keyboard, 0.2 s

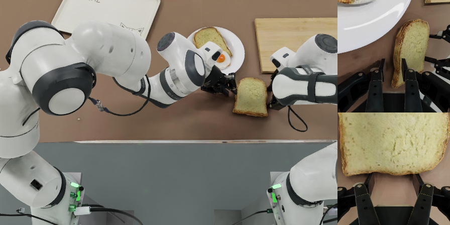R 348 1055 514, -17 98 2, 12 0 99, 63. L 210 1040 530, 66 75 -9, 74 -66 -8, 30. Camera 1063, -1 92 40, 100 1 0

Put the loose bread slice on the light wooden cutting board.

L> d8 s1 x1
